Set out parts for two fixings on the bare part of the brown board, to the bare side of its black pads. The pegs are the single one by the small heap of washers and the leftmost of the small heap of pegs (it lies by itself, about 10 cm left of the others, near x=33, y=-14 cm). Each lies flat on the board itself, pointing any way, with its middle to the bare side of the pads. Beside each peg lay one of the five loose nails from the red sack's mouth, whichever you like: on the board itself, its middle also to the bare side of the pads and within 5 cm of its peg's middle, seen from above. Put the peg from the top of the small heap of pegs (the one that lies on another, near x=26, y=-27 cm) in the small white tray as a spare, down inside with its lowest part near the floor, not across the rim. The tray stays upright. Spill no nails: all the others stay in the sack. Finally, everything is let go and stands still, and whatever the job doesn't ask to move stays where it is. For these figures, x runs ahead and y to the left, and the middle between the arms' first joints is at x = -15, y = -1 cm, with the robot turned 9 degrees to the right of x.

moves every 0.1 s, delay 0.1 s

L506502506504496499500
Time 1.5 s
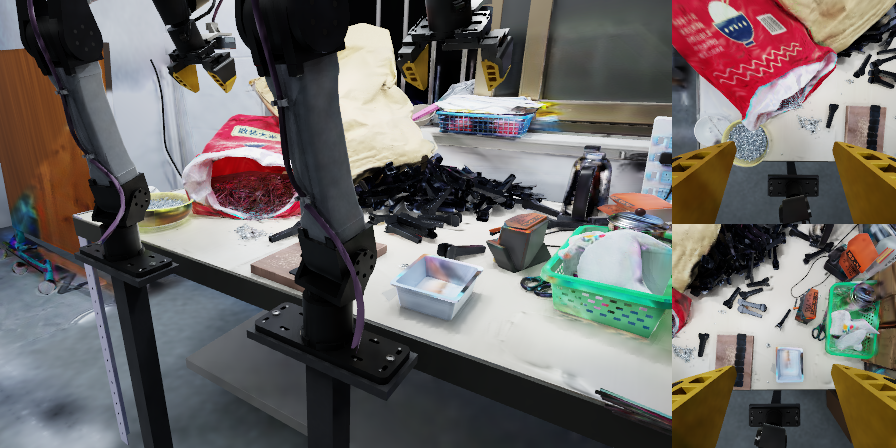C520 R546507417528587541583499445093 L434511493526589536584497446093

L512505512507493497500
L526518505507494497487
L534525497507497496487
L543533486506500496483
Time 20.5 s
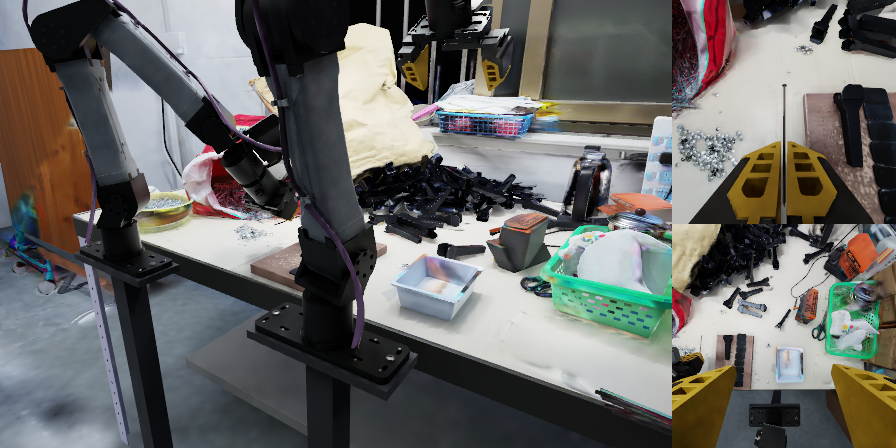C520 R546507417528587541583499445093 L480572456542575552579498439002

L532519482500504498499
L514524492500501501499
L504525498500499502499
L499521501
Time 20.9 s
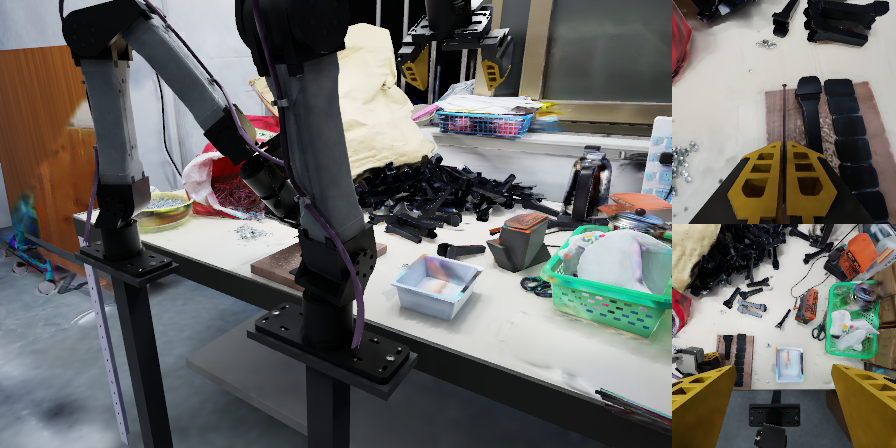C520 R546507417528587541583499445093 L489576450545575548574498433002

L496519502501498502499
L494517502501498503499
L492517502501498503499
L492516502500498503499
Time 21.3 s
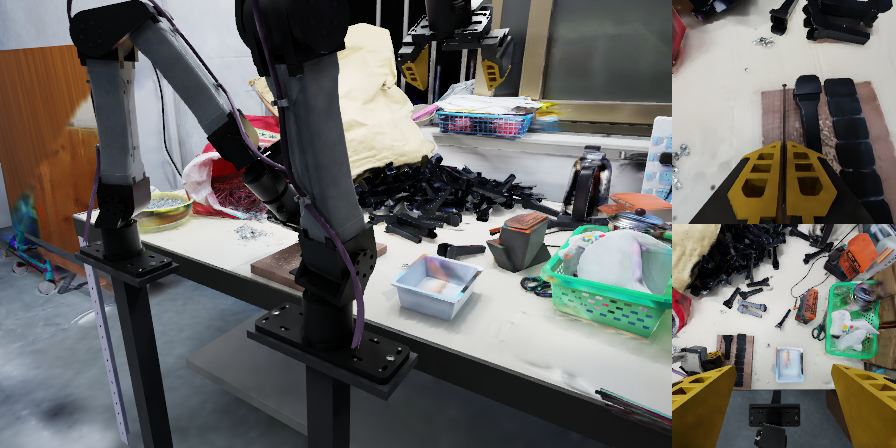C520 R546507417528587541583499445093 L490577450546574549575498433002

L493515501500499503499
L492516501500499503499
L492516501500499503499
L492514501500499503499
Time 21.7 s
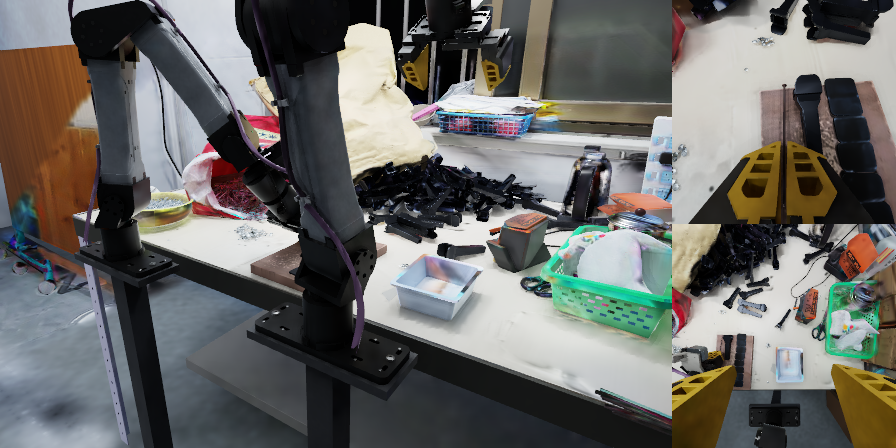C520 R546507417528587541583499445093 L490579450545575549575498434002

L495509501
L497504501
L497504500
L496504500
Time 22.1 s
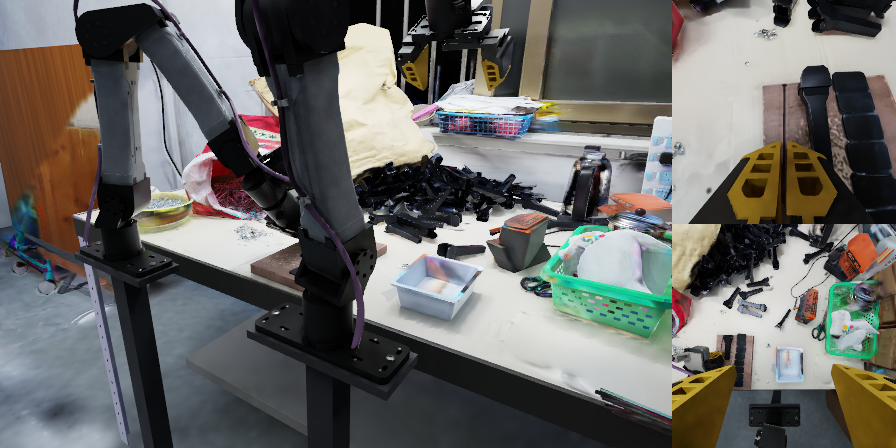C520 R546507417528587541583499445093 L489580450545575549575499434002

L496503500
L496503500
L496503500
L497503500
L497503500
L497503500
L497503499
L497503499
L497503499
L497503500
L497503500
L498502499
L498502499
L498502499
L499501500500500501514
L501501500500500501511
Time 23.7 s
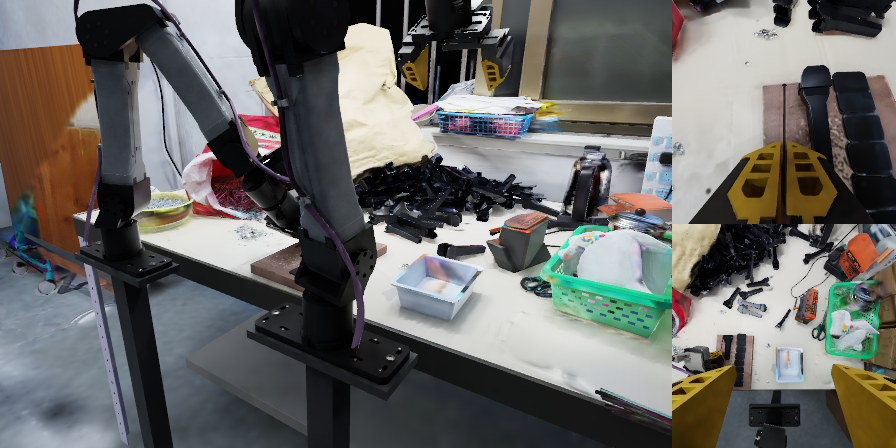C520 R546507417528587541583499445093 L489581451545574550575498434002

L501491500500500501508
L501481500
L496474506500499501500
L492466512
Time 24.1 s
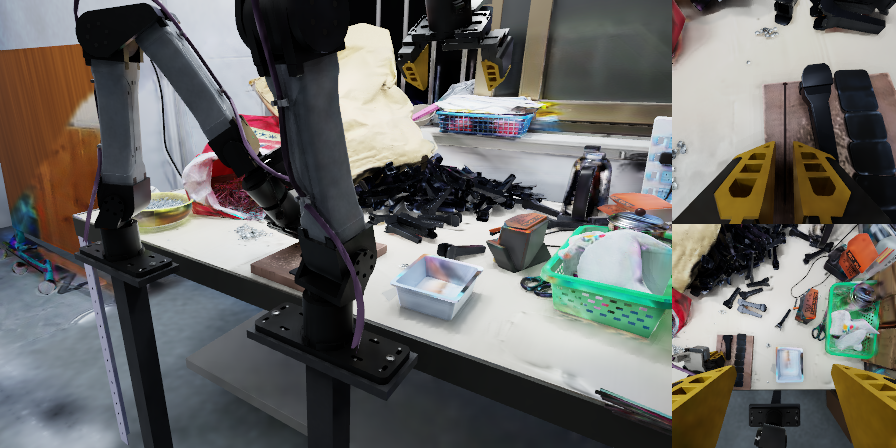C520 R546507417528587541583499445093 L488581451542576550575501434013

L486465527500497497500
L482467540500497494500
L476474550501499493500
L473480553502502494500
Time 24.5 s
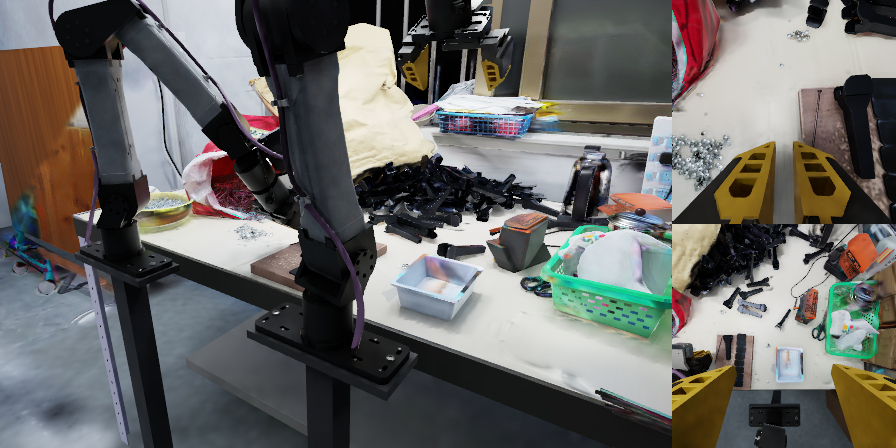C520 R546507417528587541583499445093 L479577460535579550580503440013

L474479558504500492500
L479474562506498488500
L484469569510496485500
L488465573513496483500
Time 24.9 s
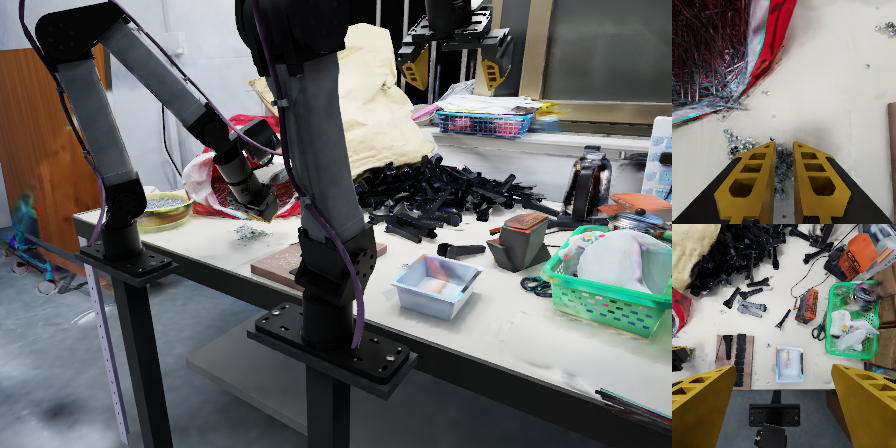C520 R546507417528587541583499445093 L461579477525582550586505449013

L494471572513496485500
L498479569512497488500
L506487556510499492500
L513485550509500493500
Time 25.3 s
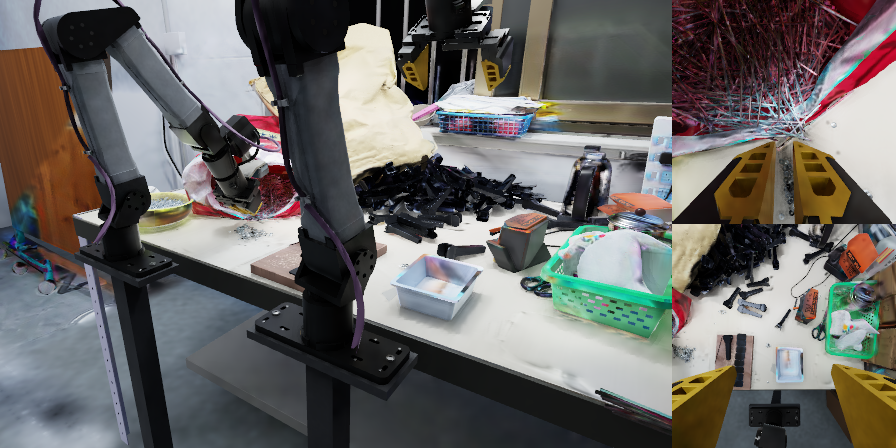C520 R546507417528587541583499445093 L450580493522582554592502460013

L522473542513502491500
L500500500500500500500
L500500500
L498499497
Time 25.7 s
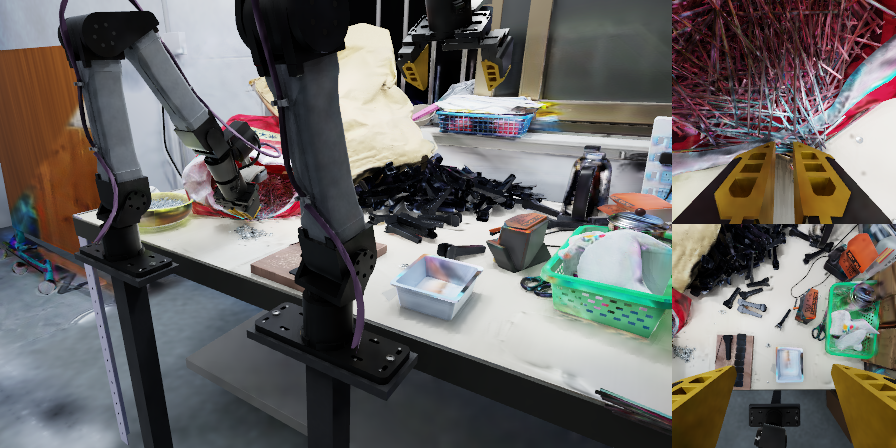C520 R546507417528587541583499445093 L448584497518584551593503463013

L499498498
L499498498
L500487498502501499500
L500477498503501498500
L504470503505502496500
L511464513509502493500
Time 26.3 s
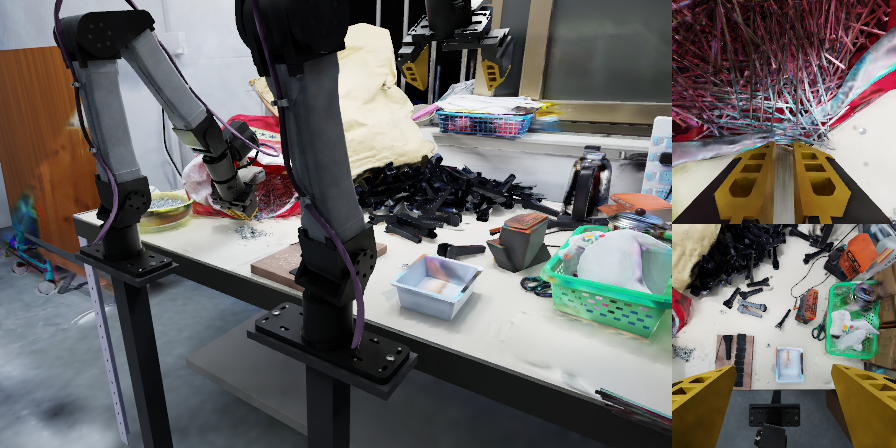C520 R546507417528587541583499445093 L446584495516586549593504463013

L522464527514504489500
L529465536517505487500
L530469540517505487500
L530474542517504488500
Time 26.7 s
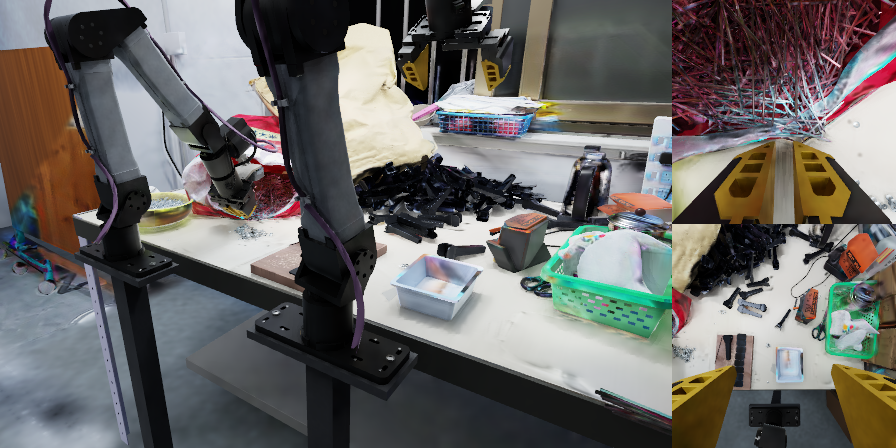C520 R546507417528587541583499445093 L446583495518585549592503462013

L527473537516503489500
L526468535516503489500
L500500500500500500500
L500500500500500500500
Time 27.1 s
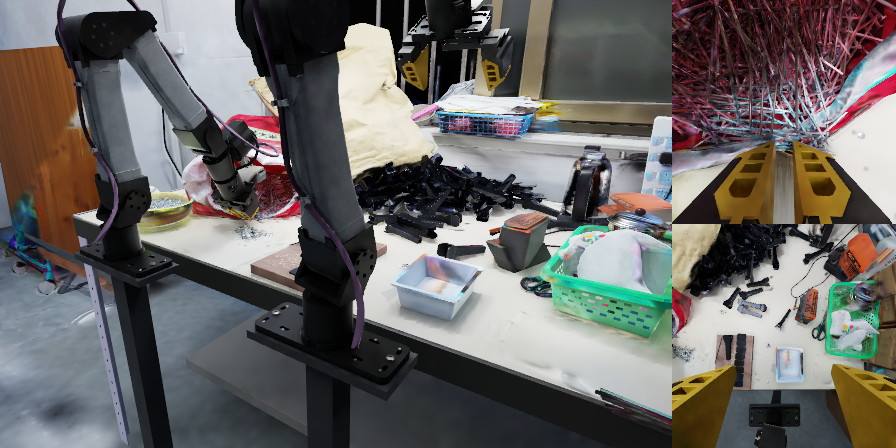C520 R546507417528587541583499445093 L447584497519585550592503461013

hold
L501498501
L498498494499500500500
L495498487497499502500
L495494486498500501500
L496491485
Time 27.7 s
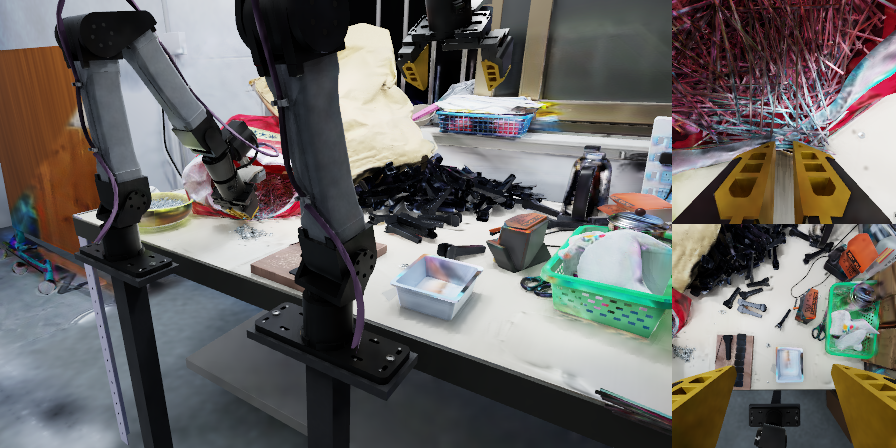C520 R546507417528587541583499445093 L446584496518585549592503462013

L502480493503501498500
L509470501508502495500
L516459513513502490500
L524450523518503487500
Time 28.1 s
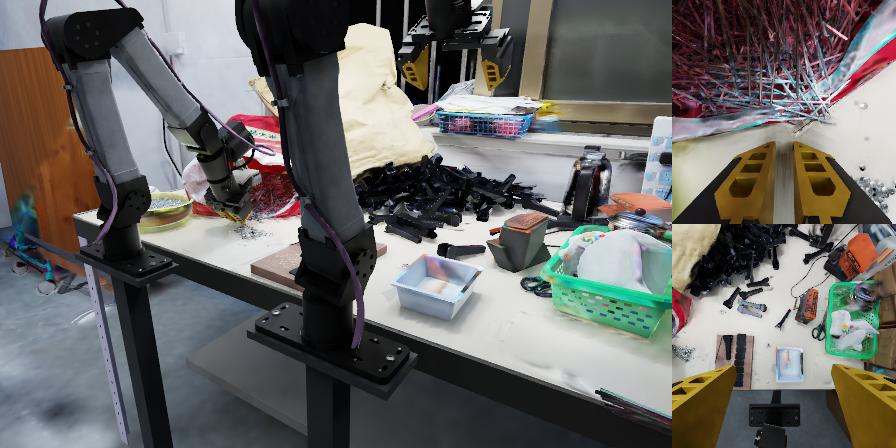C520 R546507417528587541583499445093 L444584490516588545592504460013

L526456530518502487500
L528462534517503487500
L529467538517502488500
L530469542517503488500
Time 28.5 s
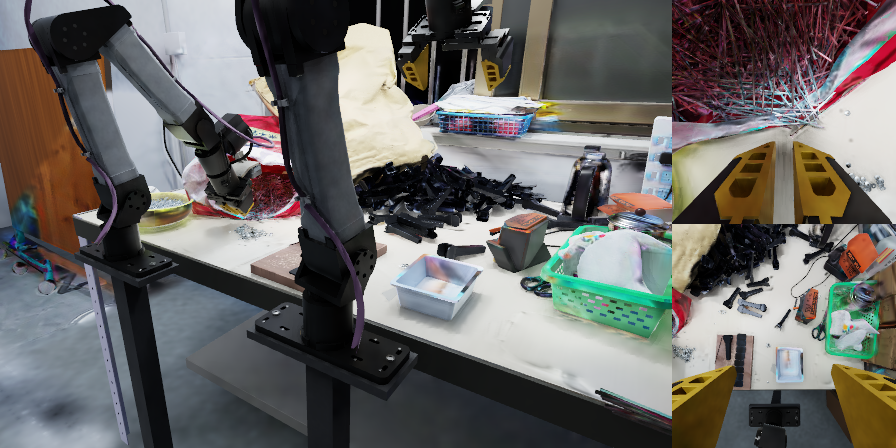C520 R546507417528587541583499445093 L445580492519585549592502460013

L529468539516503488500
L528467539517503488500
L528466539517503488500
L527468539516502489500
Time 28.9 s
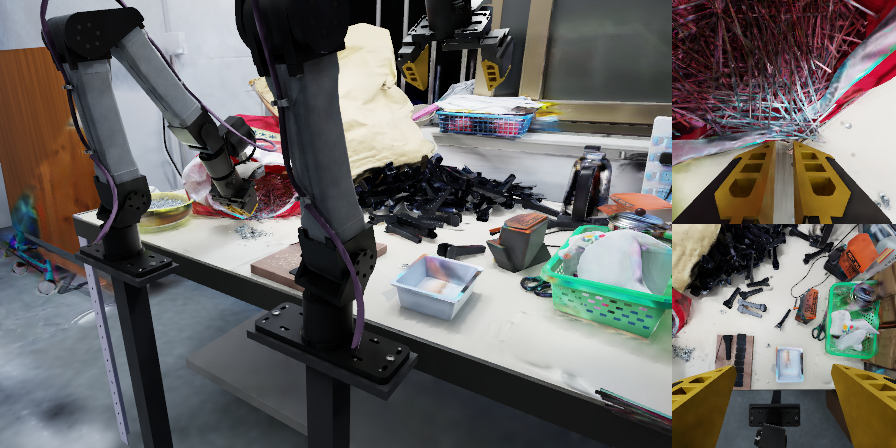C520 R546507417528587541583499445093 L447581495520584551592502460013

L526467537516502489500
L524468535515502490500
L523470533514502490500
L521473533513502491500
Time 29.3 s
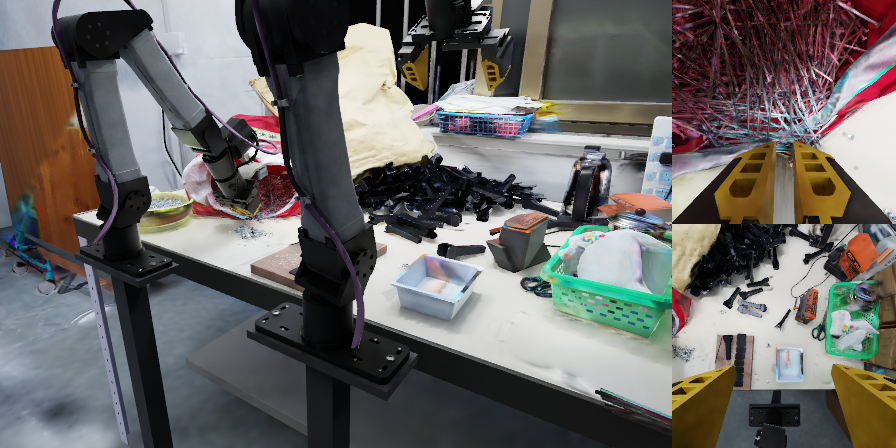C520 R546507417528587541583499445093 L448583498521583552592502460013

L521473532513502491500
L521470531513502491500
L522467530514502491500
L522467529514502491500
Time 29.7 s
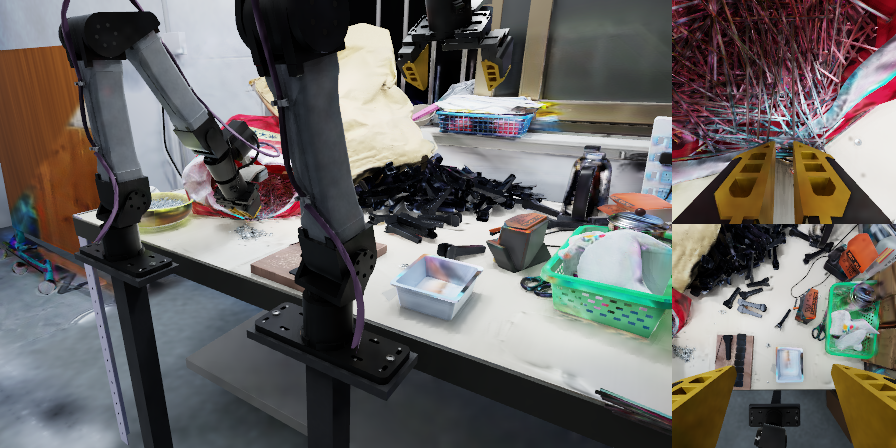C520 R546507417528587541583499445093 L448584498521583551592502460013

L521468529513502491500
L521468528513502491500
L519471526512502492500
L513479518510501494500
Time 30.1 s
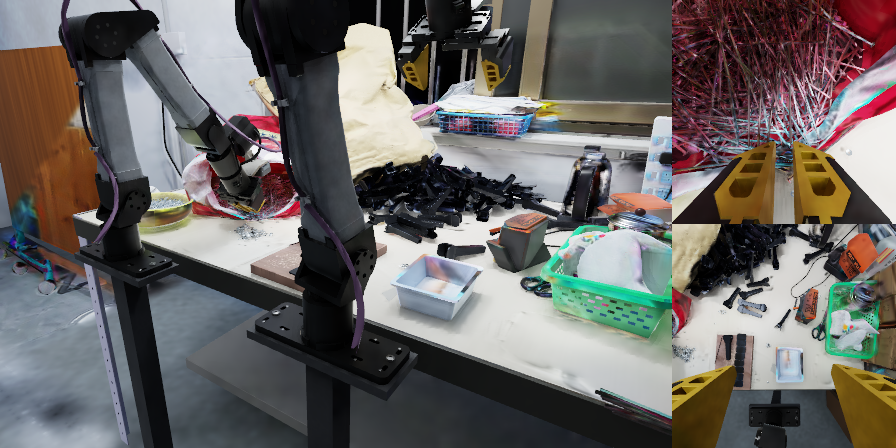C520 R546507417528587541583499445093 L450581501523581554592501460013

L508486511507501495500
L505491507505500497500
L503493505503500498500
L502496502
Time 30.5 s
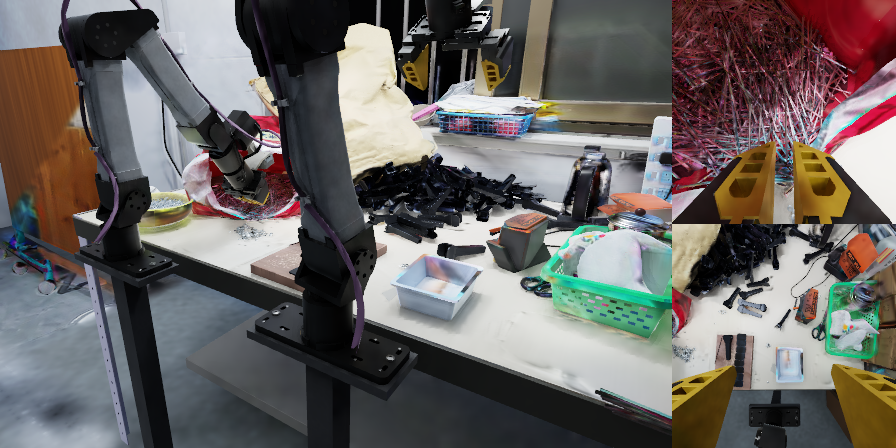C520 R546507417528587541583499445093 L453577505527576559591500459013

L501497501
L500498500
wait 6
L504499504503499497500
L507500507505498496500
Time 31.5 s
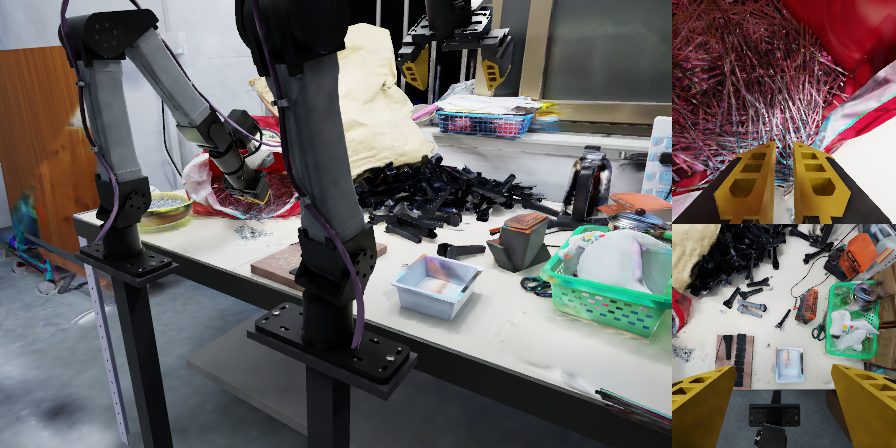C520 R546507417528587541583499445093 L454577506528575560591499459013

L506507506504498496500
L502517502501498499500
L497527496497498501500
L494533491495498503500
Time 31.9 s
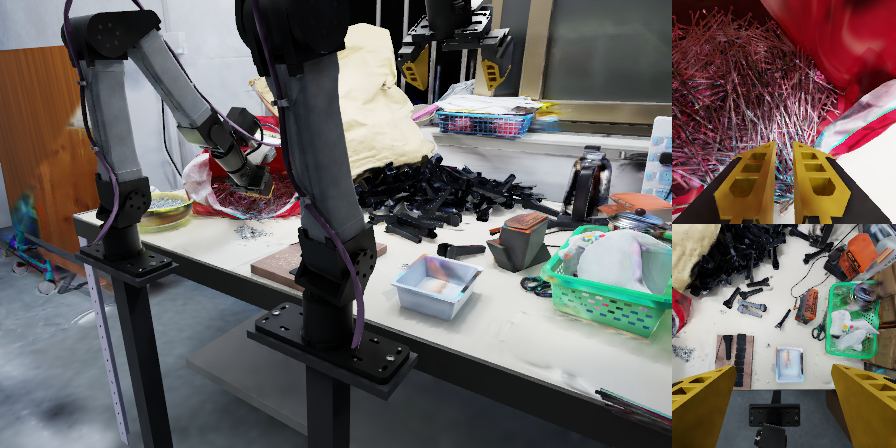C520 R546507417528587541583499445093 L456574509531570565591498459013

L492532489494498504500
L492530489494498504500
L492528489494498504500
L491528488494498504500
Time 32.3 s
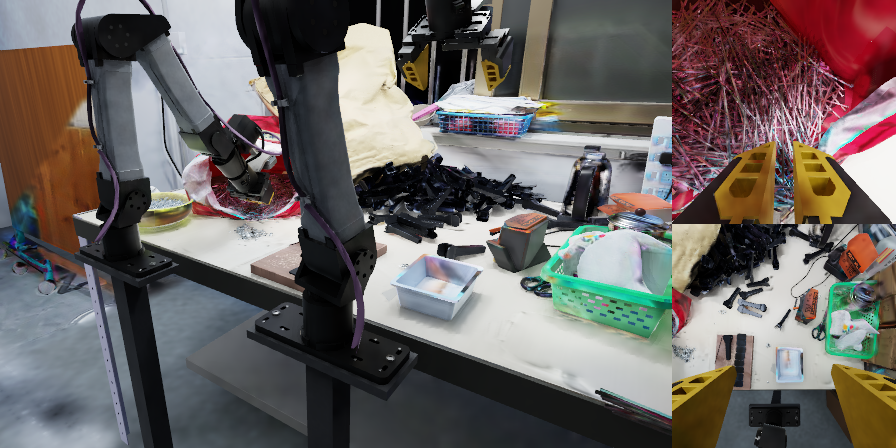C520 R546507417528587541583499445093 L456578509530571564591498459013

L491526488494498504500
L492523489495498503500
L493521489495498503500
L493521490495498503500
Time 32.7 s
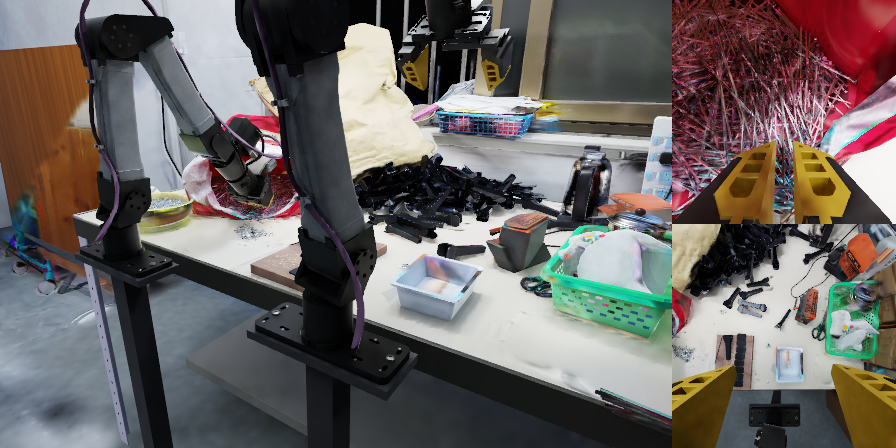C520 R546507417528587541583499445093 L456580509530572563591498459013

L492521489495498503500
L492521489495498503500
L493518490495498503487
L496510495497499502487
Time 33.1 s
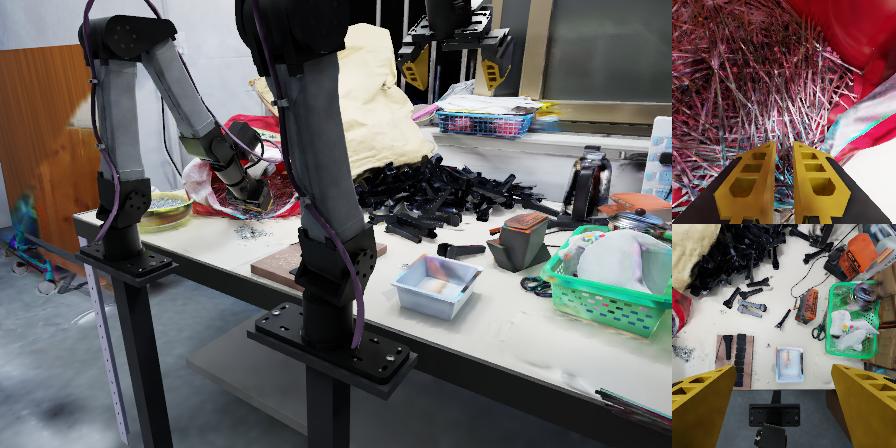C520 R546507417528587541583499445093 L455582507529573562591498459013

L497510494496500502500
L498510493496501502500
L498510493496501502500
L498510493496501502500
L498501493496501502499
L498493494496501502499
L495485487496501502499
L492477480496501502499
